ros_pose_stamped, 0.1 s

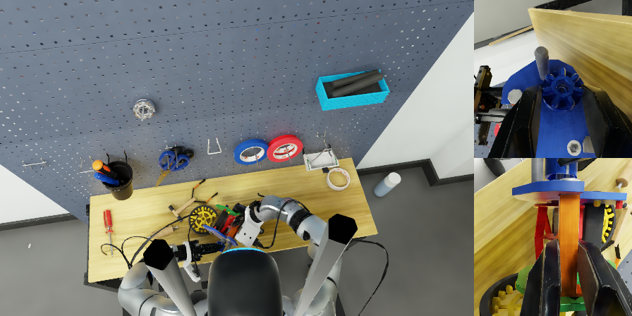R 264 2 108, -9 57 -82, 45 76 48, 13. L 211 59 71, 17 -94 -30, 20 34 -92, 31. Camera 6 17 1128, 43 -3 -90, -4 -100 1
right_pose: {position: {x: 0.2638, y: 0.0016, z: 0.1084}, orientation: {x: -0.206, y: -0.930, z: -0.282, w: 0.112}}
right_gripper: {position: 0.0129}
left_pose: {position: {x: 0.2111, y: 0.0590, z: 0.0709}, orientation: {x: 0.030, y: 0.807, z: -0.576, w: 0.130}}
left_gripper: {position: 0.0307}

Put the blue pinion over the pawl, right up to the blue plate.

right_pose: {position: {x: 0.2638, y: 0.0015, z: 0.1083}, orientation: {x: -0.206, y: -0.930, z: -0.282, w: 0.112}}
right_gripper: {position: 0.0000}
left_pose: {position: {x: 0.2134, y: 0.0576, z: 0.0702}, orientation: {x: 0.032, y: 0.807, z: -0.576, w: 0.126}}
left_gripper: {position: 0.0189}
